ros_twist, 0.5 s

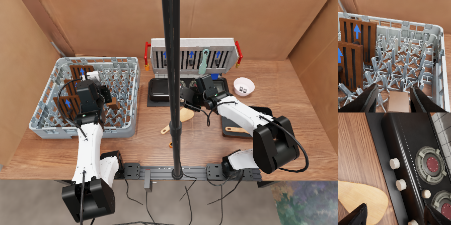R 312 -63 161, 53 44 -72, 85 -28 45, 49. L 300 321 261, 88 20 -42, 22 -97 0, 30. Camera -196 12 880, 52 1 -86, 1 -100 -1

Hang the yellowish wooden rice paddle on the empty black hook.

right_twist: {linear: {x: -0.036, y: 0.044, z: -0.043}, angular: {x: -0.50, y: 0.24, z: 0.45}}
right_gripper: {position: 0.050}
left_twist: {linear: {x: 0.000, y: 0.000, z: 0.000}, angular: {x: 0.00, y: 0.00, z: 0.00}}
left_gripper: {position: 0.029}
